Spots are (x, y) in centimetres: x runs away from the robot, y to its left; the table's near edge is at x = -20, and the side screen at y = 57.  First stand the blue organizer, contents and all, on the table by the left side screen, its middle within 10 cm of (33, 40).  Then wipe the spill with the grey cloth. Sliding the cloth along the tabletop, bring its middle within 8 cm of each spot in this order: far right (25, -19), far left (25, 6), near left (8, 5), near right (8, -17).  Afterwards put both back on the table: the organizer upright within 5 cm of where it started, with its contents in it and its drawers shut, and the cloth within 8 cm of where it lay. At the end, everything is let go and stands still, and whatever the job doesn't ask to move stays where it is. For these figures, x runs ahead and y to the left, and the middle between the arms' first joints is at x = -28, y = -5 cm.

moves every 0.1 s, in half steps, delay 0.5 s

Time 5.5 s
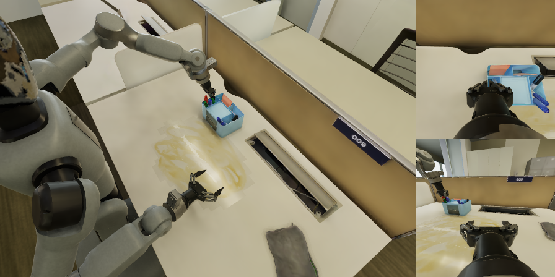C554 R506716360571528565568501426102e386690250 L506724479529594516553498415002e399618469

L508458501
L505478495
L503490495
L504494497
L504492499
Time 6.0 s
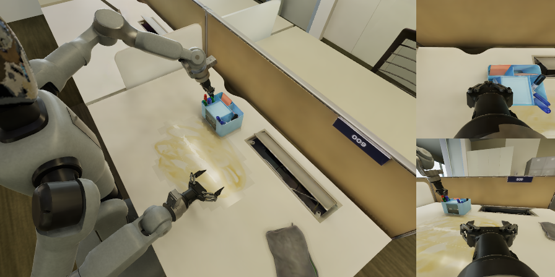C554 R506716360571528565568501426102e386690250 L506719480530594517553498416002e399614468

L504492499
L504492499
L504494499
L502496500
hold
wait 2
